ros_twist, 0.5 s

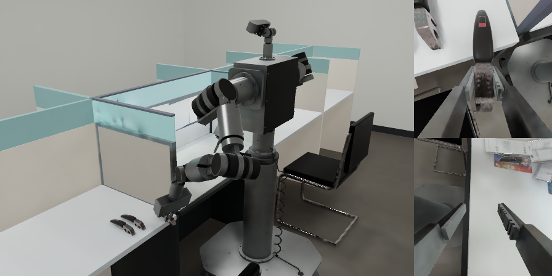R 249 11 165, 17 53 -83, 98 1 21, 44. L 166 516 52, 41 -17 -89, -30 -95 5, 20. Camera -761 1504 906, 55 -76 -34, -81 -59 0

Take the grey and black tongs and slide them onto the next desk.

right_twist: {linear: {x: 0.000, y: 0.000, z: 0.000}, angular: {x: 0.00, y: 0.00, z: 0.00}}
right_gripper: {position: 0.044}
left_twist: {linear: {x: 0.214, y: 0.034, z: 0.009}, angular: {x: 0.02, y: -0.29, z: 0.43}}
left_gripper: {position: 0.010}
